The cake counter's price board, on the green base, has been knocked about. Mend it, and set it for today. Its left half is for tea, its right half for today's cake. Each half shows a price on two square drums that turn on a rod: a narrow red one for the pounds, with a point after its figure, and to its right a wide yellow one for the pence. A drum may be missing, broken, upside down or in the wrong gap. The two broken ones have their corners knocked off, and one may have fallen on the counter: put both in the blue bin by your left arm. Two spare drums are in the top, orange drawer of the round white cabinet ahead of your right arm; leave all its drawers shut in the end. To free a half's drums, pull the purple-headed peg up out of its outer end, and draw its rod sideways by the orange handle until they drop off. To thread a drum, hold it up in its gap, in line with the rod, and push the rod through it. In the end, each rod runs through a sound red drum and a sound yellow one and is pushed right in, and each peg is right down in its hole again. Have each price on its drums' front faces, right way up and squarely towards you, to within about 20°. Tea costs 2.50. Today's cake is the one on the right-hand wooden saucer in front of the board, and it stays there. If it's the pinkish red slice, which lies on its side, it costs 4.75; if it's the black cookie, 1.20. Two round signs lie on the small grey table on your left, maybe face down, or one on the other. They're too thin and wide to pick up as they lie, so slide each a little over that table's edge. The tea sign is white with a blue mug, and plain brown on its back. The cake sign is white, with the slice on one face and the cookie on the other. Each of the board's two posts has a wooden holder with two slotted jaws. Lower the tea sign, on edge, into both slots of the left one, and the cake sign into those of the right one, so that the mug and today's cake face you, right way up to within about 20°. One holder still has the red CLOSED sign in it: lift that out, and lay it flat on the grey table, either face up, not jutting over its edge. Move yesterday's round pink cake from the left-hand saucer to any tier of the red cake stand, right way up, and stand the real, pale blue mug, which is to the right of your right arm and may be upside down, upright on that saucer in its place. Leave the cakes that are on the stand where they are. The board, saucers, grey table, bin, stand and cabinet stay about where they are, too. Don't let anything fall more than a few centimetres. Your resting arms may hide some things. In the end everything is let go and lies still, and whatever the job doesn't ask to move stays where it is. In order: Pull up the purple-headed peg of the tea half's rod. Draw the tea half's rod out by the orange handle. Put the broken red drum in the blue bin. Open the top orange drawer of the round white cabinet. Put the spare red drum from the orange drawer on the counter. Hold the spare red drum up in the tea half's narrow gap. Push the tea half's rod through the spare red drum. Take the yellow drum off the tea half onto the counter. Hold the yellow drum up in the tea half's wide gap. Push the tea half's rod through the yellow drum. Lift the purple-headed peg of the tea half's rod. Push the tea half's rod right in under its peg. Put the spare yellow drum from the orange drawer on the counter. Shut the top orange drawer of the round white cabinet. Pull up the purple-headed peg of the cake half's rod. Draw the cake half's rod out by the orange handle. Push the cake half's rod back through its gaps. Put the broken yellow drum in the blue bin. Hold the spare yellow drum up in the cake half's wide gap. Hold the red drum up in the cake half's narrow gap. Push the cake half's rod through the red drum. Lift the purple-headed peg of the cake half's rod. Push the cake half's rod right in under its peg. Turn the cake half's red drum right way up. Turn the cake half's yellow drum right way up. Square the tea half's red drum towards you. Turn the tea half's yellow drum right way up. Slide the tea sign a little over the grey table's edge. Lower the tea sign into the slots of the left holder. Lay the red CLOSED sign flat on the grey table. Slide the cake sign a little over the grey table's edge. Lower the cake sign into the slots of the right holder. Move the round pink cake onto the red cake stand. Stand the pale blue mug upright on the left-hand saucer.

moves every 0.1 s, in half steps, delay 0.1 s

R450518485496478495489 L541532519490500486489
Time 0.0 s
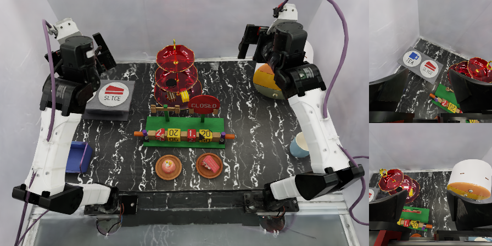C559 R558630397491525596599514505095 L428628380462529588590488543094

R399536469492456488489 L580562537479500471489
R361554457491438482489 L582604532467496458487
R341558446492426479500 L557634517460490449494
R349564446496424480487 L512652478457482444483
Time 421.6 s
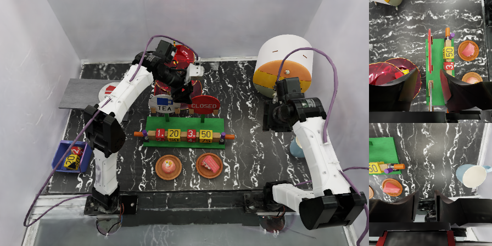C559 R578687352505589546600500490037 L509683384577563496494502400050

L511540503494492508500
L509540504494492508500
L507542502492492509500
L506542500492494509500
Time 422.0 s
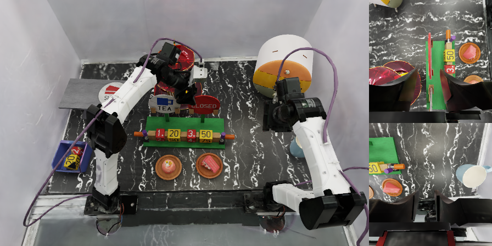C559 R578687352505589546600500490037 L513685384578563497494502400050

L506542500492494509500
L506542498492494509500
L501538498492492509500
L497534497492492509500
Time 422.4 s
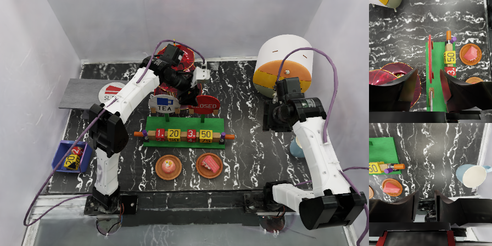C559 R578687352505589546600500490037 L515687384578563496494502400050

L494532500494492508500
L492528500494494508500
L491526498494494508460
L491526498494494508460
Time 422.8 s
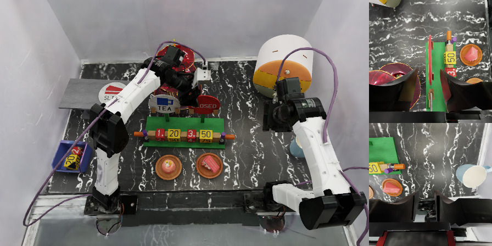C559 R578687352505589546600500490037 L515688384577563497494502400038

L493524498493494506462
L495518497495496506489
L498506501
L498506501
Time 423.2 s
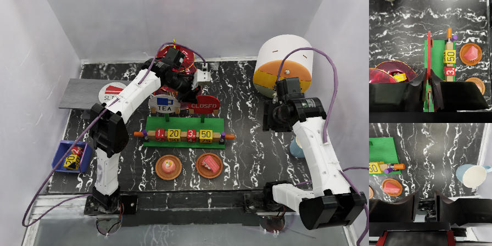C559 R578687352505589546600500490037 L514690384576565497496499400004

L498506501
L498506501
L498506501
L498506501
L498504501
L498504501
L498504501
L498504501
L498504501
L500504500
L498490499502500499498
L497476497506500498497
L496458493509500495498
L493440492515500494498
L492416488520500490498
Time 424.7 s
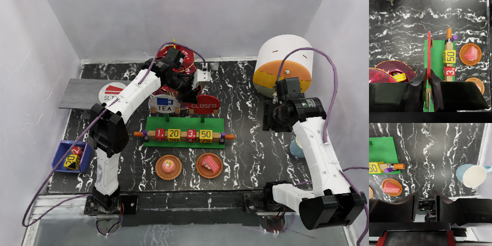C559 R578687352505589545600500490037 L514690384576565497497499400004

L489392484523500485498
L461350480533494486498
L435314475545490489497
L410288470552484493497
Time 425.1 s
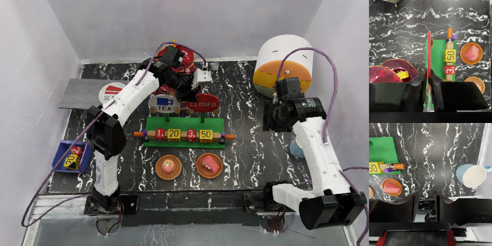C559 R578687352505589545600500490037 L512684382575567503498507400004

L393270469557480496497
L384272473560478497497
L384294473557480502497
L381326472549480511497
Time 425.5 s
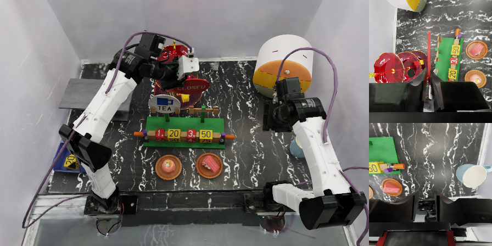C559 R578687352505589545600500490037 L500656380574562527509530405004

L377344471546480516497
L364370475543478521497
L353402482540478524497
L338446495534476530497
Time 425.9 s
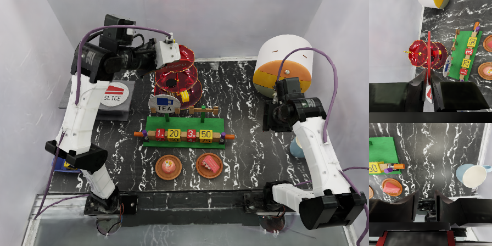C559 R578687352505589545600500490037 L480631379564557552518555418004

L327462498534478532497
L320460496541480532497
L321454494547484532497
L332448501551486533497
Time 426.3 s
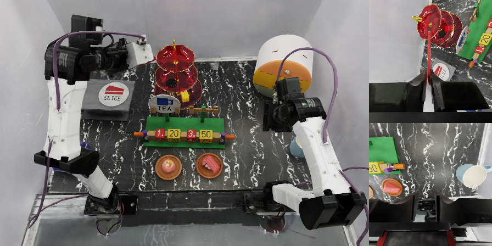C559 R578687352505589545600500490037 L451634381543563565521563425004

L340444515552488535497
L354456528550490537497
L364468533549492540497
L384498538545496539497
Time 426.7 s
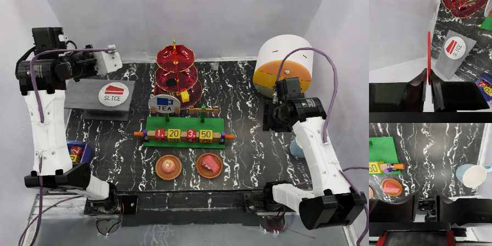C559 R578687352505589545600500490037 L424637384521561577519574436004

L397508540547496540497
L414524548546500537497
L420532554545500535497
L418536561544500531497
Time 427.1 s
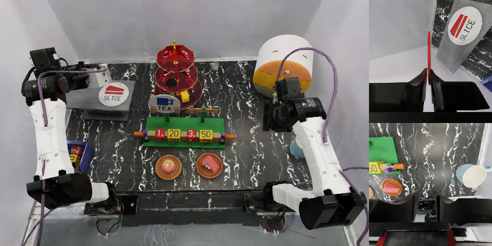C559 R578687352505589545600500490037 L408656388509559580512579440004

L417540566541500528497
L419536565541502526497
L425534565540504524497
L439534562535506519497
